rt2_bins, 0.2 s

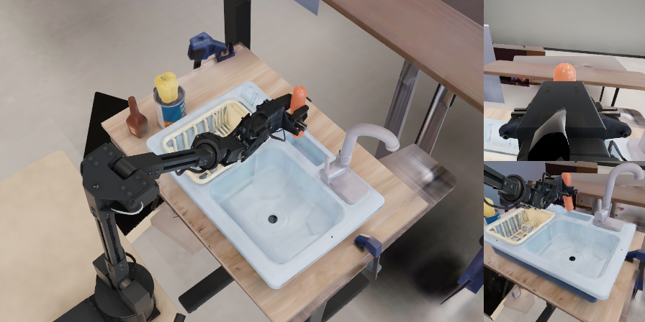R 426 45 138, 99 10 -13, 11 -99 6, 24. Camera -91 -423 943, 37 44 -82, 77 -64 0

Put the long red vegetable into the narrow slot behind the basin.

0 128 127 127 128 127 128 255
